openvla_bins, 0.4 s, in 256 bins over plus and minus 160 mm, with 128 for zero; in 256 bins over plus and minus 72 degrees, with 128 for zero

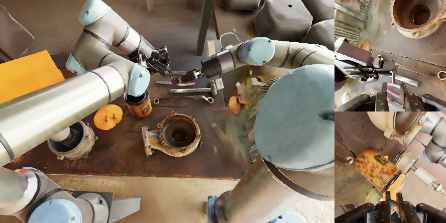R 32 -116 687, -91 34 23, -14 27 -95, 12. L -7 -154 671, 60 32 74, -79 41 46, 24. Camera 755, -3 -43 -90

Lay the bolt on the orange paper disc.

128 128 128 128 128 128 0 138 134 139 128 128 128 0
